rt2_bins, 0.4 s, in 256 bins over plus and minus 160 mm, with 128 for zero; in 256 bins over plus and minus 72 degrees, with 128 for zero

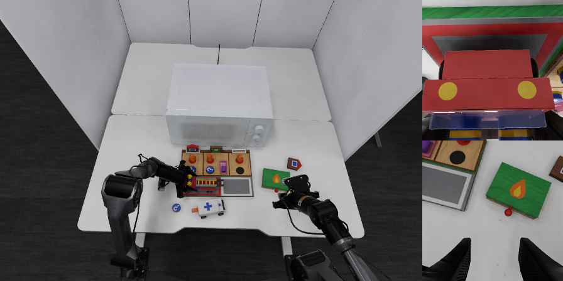R 224 -246 194, 52 15 -84, 27 -96 0, 43. L 314 108 48, 1 -70 -72, 100 2 0, 62. Camera -93 47 1073, 52 -1 -85, 2 -100 2

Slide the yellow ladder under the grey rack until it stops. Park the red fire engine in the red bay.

0 128 128 128 128 128 128 143 128 128 128 128 128 128 127
